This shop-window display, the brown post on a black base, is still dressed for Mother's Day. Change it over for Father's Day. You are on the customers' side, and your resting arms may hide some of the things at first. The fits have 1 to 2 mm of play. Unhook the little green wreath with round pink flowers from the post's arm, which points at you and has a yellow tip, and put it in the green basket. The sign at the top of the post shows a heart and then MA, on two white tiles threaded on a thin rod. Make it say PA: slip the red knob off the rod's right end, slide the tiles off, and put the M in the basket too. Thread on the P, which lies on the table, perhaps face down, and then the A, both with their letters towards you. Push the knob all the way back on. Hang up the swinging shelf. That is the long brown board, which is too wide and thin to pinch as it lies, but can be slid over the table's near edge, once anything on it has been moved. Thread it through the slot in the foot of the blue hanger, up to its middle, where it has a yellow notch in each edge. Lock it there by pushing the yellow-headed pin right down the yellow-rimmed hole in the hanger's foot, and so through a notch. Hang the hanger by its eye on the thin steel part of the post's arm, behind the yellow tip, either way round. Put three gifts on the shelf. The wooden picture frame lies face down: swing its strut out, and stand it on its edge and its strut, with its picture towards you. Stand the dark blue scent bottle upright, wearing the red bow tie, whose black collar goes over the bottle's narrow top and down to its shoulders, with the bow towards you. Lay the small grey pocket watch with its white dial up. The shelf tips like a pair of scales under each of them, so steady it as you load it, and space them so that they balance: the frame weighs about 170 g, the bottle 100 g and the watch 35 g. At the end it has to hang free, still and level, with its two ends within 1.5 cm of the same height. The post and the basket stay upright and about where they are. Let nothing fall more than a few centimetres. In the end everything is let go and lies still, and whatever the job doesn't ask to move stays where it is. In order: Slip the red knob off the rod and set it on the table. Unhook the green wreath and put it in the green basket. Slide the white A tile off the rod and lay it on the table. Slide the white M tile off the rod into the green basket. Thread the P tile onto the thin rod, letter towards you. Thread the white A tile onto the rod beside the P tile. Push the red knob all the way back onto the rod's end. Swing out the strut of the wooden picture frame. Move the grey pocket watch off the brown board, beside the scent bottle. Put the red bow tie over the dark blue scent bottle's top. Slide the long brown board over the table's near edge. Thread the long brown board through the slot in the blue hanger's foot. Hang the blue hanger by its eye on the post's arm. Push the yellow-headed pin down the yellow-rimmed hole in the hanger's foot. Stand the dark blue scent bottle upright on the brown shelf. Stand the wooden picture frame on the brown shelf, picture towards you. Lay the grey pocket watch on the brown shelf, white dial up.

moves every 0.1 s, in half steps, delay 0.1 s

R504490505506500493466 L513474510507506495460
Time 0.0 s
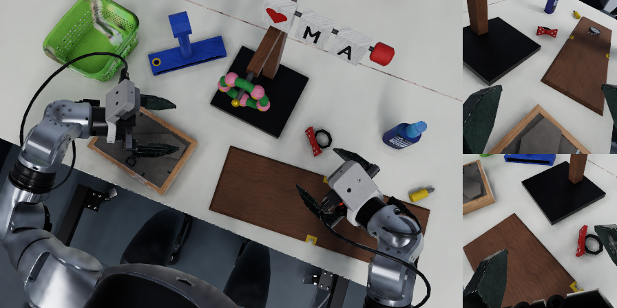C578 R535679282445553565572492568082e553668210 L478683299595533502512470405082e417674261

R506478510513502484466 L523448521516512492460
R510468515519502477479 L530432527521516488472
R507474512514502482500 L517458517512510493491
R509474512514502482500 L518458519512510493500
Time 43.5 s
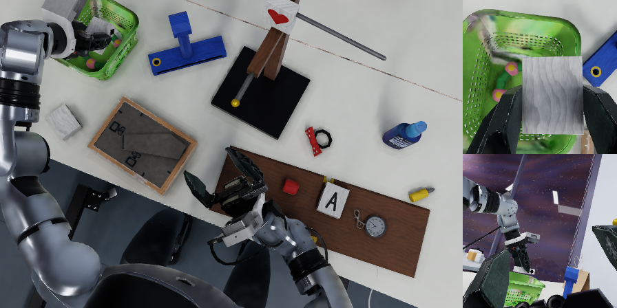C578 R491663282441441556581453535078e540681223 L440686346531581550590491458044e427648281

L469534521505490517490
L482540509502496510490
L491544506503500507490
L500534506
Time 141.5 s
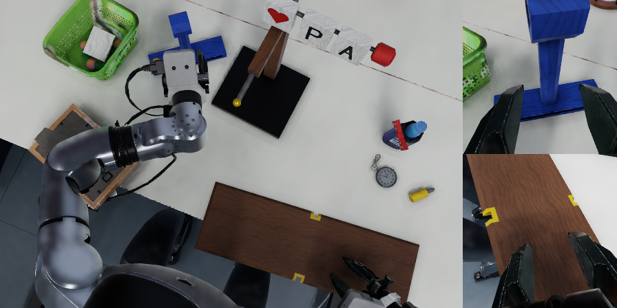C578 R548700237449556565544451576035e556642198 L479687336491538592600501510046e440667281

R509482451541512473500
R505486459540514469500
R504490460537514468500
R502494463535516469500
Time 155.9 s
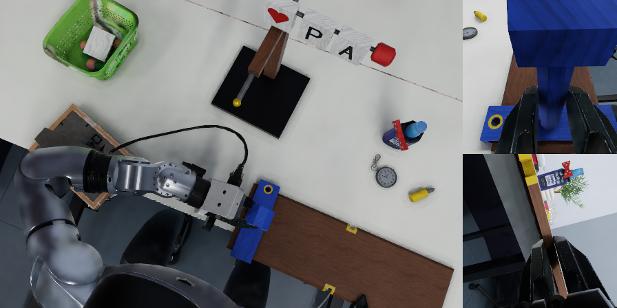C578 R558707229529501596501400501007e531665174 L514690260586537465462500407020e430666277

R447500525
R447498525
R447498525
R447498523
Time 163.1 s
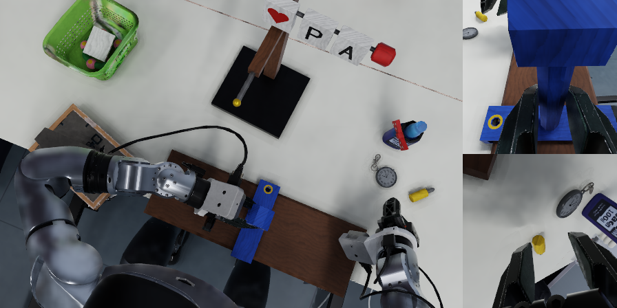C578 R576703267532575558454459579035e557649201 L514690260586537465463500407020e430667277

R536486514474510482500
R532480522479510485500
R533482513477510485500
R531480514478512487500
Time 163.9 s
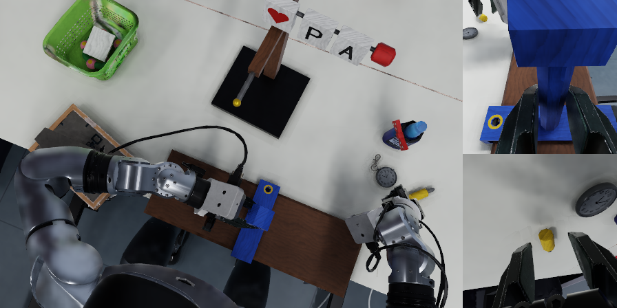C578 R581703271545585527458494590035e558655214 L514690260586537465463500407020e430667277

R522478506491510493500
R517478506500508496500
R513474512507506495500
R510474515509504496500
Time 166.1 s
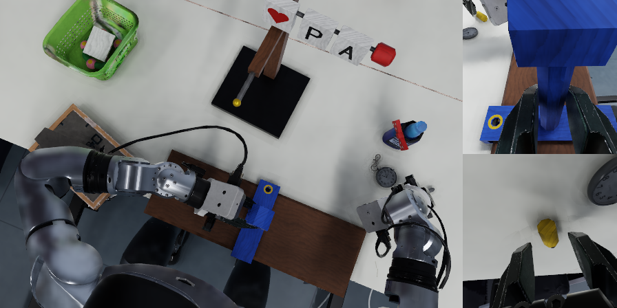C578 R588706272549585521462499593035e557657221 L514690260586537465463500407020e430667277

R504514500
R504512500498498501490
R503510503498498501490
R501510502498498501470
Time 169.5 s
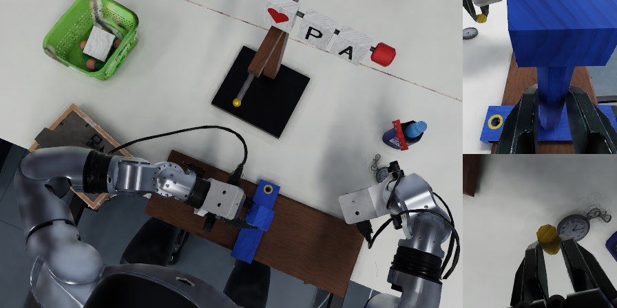C578 R568701273509599510473493596015e556655225 L514690260586537465463500407020e430667277

R431472510500516545490e503480503
R429476506498514544490
R427480505496514545490
R430476508496514545490
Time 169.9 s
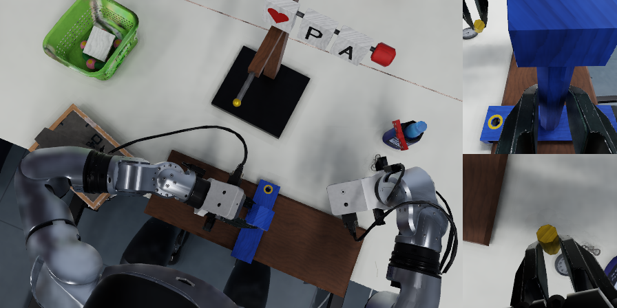C578 R556699273484599507483490598015e556655226 L514690260586537465463500407020e430667277

R428476509497512546490
R428472509497512546490e503488501
R428472509499514546490e504484499
R429474506496514545490
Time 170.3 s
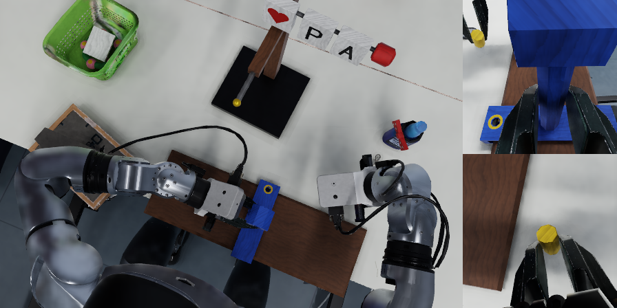C578 R544696274460591506493490599015e556656227 L514690260586537465463500407020e430667277

R428478507495514547490
R430474508497512546490
R428472509497512546490
R431468510499512546490e499500498
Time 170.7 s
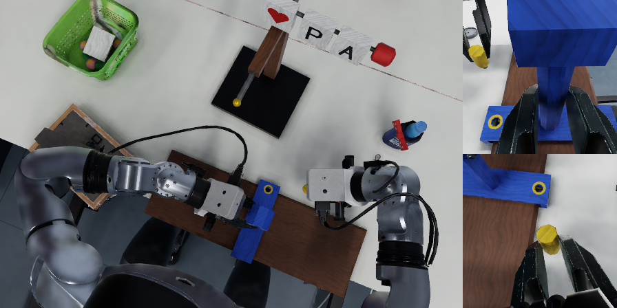C578 R531695274437578506502495600015e556657226 L514690260586537465463500407020e430667277

R455472511499510530490e503492501
R460478507498508527490
R462480506499508526490
R460478507499506526490
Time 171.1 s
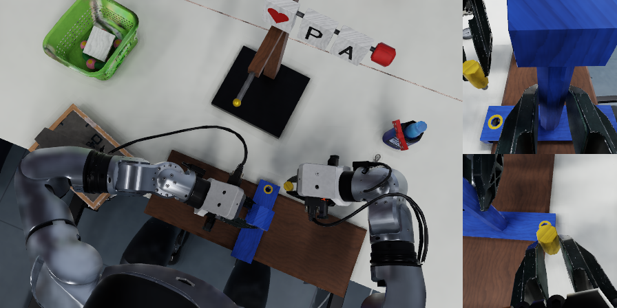C578 R523693275425565508509498600015e555658226 L514690260586537465463500407020e430667277

R472480507501504519490
R481488507501504514490
R488496507502504510490
R488498507504502509490
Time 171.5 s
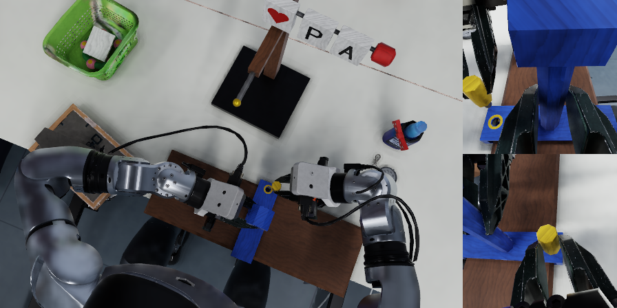C578 R519694275419558509511500599015e555660226 L514690260586537465463500407020e430667277

R492498507503504507490
R494500507503504507490e500498504
R494500507503504507490
R496500506502502506490
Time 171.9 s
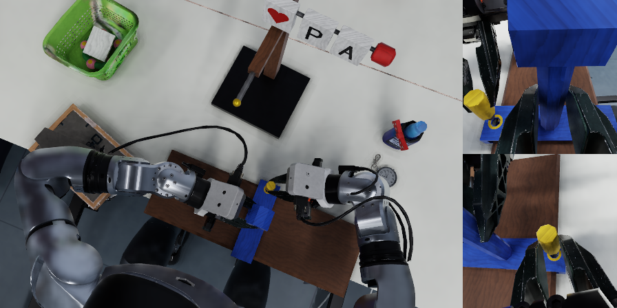C578 R517695275417555510512500599015e554661226 L514690260586537465463500407020e430667277

R500494506
R500490506
R502488506
R502488506
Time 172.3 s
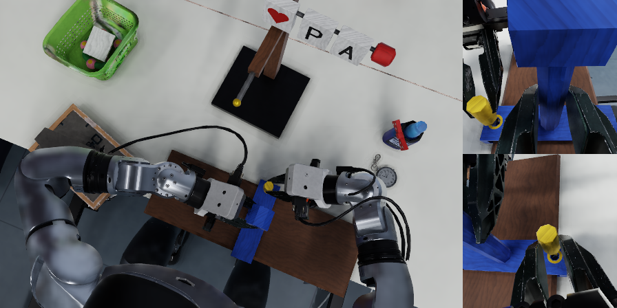C578 R516696276416554510513500599015e554661227 L514690260586537465463500407020e430667277

R502488506
R502488506
R502490506
R501492504
R501494502
hold
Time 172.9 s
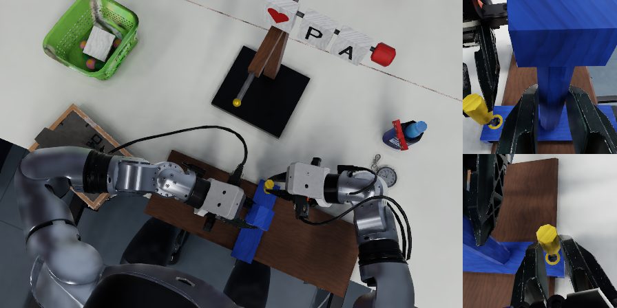C578 R516695276416553511513500599015e554661227 L514690260586537465463500407020e430667277

hold
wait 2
R503504497498500501490
R506510493496500500490
R506512493
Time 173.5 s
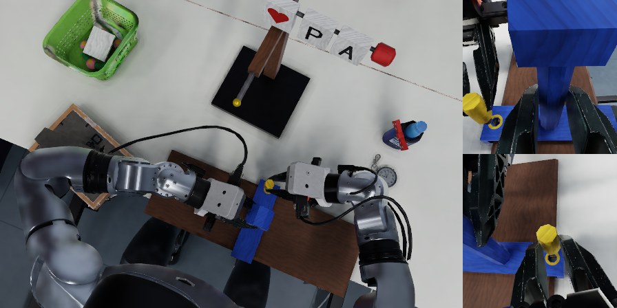C578 R517695276416553511513500599015e554661227 L514690260586537465463500407020e430667277

R503514497
R501514497
R501514497
R500514496
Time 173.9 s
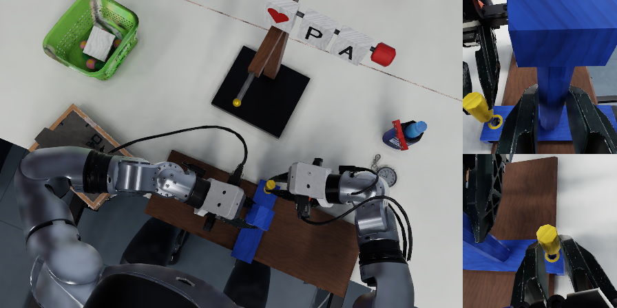C578 R517696276416553511514500599015e554661227 L514690260586537465463500407020e430667277

R500514496
R500516496
R500516496
R500516496
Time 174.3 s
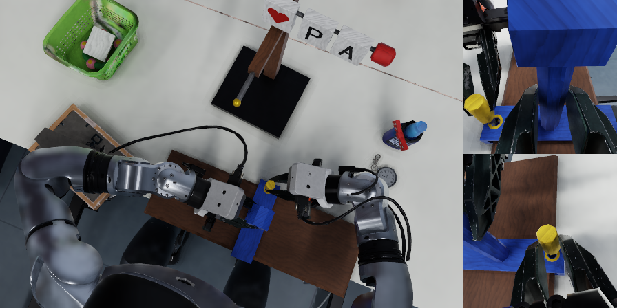C578 R517697276416553511514501599015e554662227 L514690260586537465463500407020e430667277

R500516496
R500516496
R500516496
R500520496
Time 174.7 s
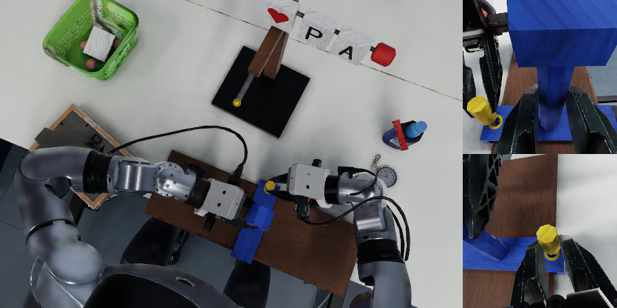C578 R517698276416553511514501599015e553663227 L514690260586537465463500407020e430667277

R500524496
R501526497
R501528497
R499522498
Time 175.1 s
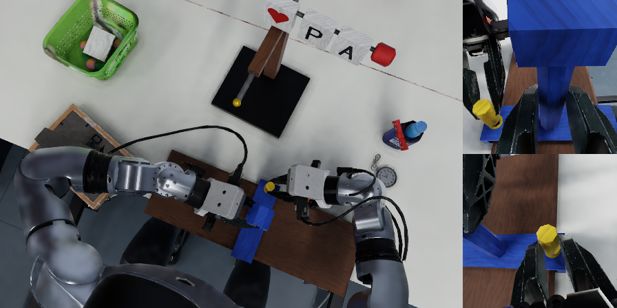C578 R517700276416553510513501599015e553664228 L514690260586537465463500407020e430667277

R501514497e500496506
R500512496e500494506
R500508496
R501506497
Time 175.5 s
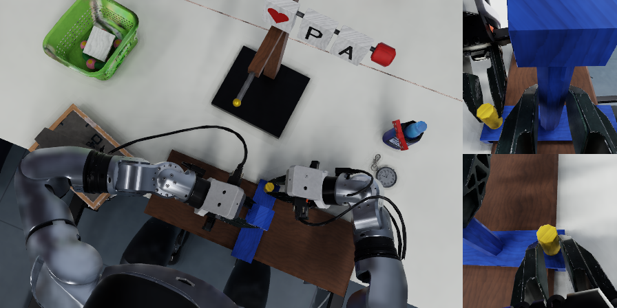C578 R517702276416553510513501599015e553663228 L514690260586537465463500407020e430667277

R501506497
R501506497
R501506497
R501504497
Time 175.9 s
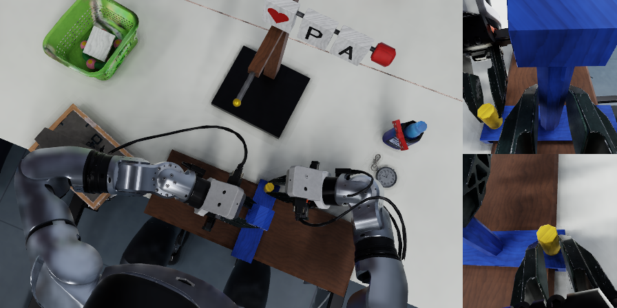C578 R517702276416553510513500599015e553663228 L514690260586537465463500407020e430667277

R499504498
R499504498
R501504497
R501504497
R501504497
R499504498
R499504498498500501521
R501504497498500501521
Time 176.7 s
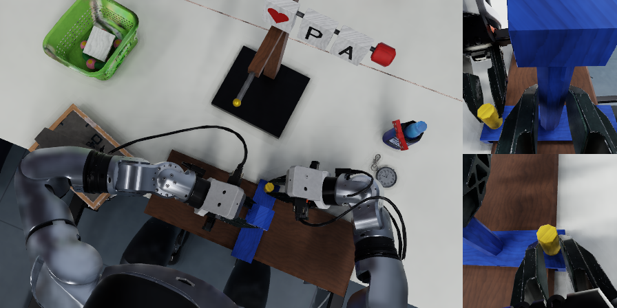C578 R517702276416554510513501599019e553663228 L514690260586537465463500407020e430667277

R499502498500498500516
R499494503
R497494503
R500494504
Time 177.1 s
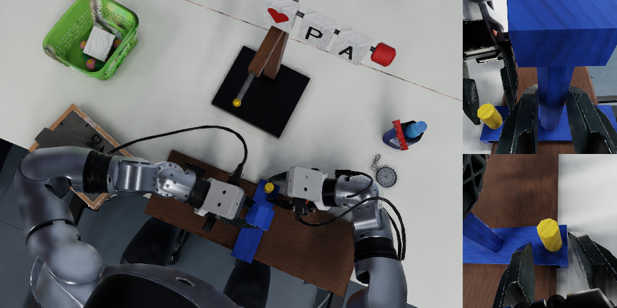C578 R517703275416554510513502599035e553664228 L514690260586537465463500407020e430667277

R500496504
R526482501
R552468495500502500500
R544470498
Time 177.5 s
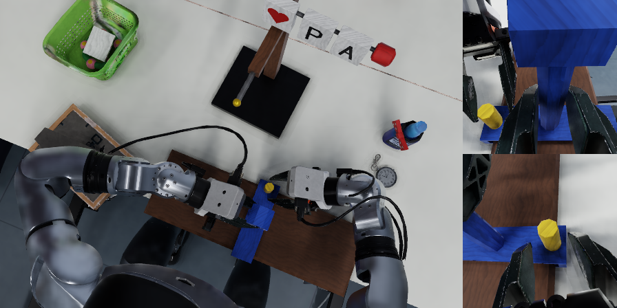C578 R521701275417555509512502599035e553663228 L514690260586537465463500407020e430667277

R545468506502518506511
R553468514503530507511
R563464518505542507506
R559468520506544509500
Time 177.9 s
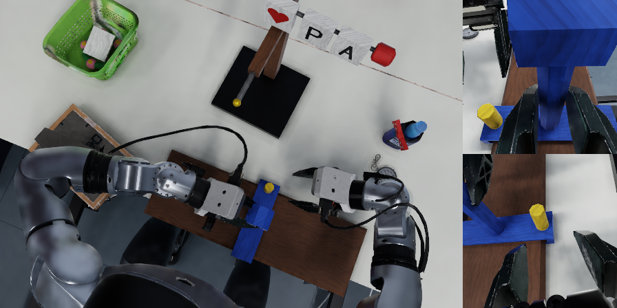C578 R530696276418553521525500597045e555660224 L514690260586537465463500407020e430667277

R557468519506544509500
R555466519506544509500
R557466519507546508500
R554468517507546508500
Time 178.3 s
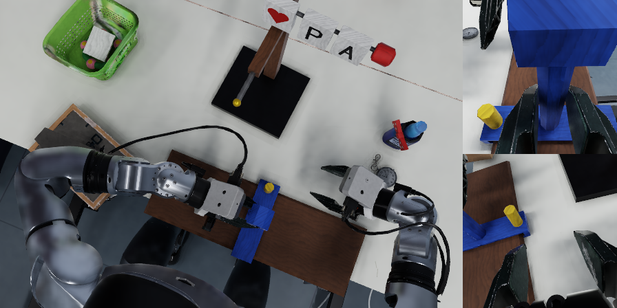C578 R539692278424550541547499588045e557657220 L514690260586537465463500407020e430667277

R555468519507544508500
R557466519507544508500
R557468519507544508500 L493472509
R556470517507542508500 L488444520
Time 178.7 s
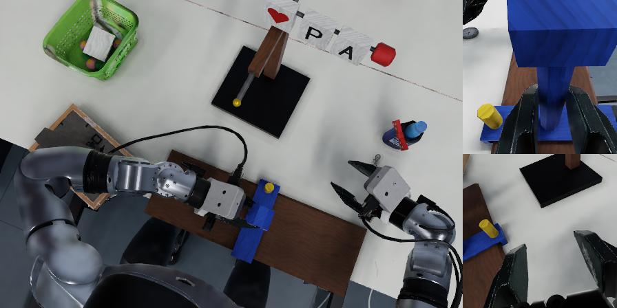C578 R550686282438546563570497571045e558653215 L514690260585538465462499407020e429665277

R539478512505530507500 L490440519
R539480511504526505500 L486444529498502494490
R539482511504526505500 L473456545495502498490
R545482510504530505500 L465454570
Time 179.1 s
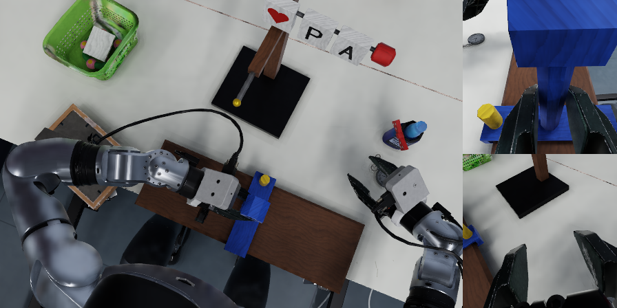C578 R555683284446543573580497560045e558652212 L511682264585539463461498408020e427660278

R535486506501524504500 L480460553500498494490
R535486508501524504500 L482460552500502494490
R538484509504524505500 L478458558500504494490
R545484510504528505500 L472454577500502496490
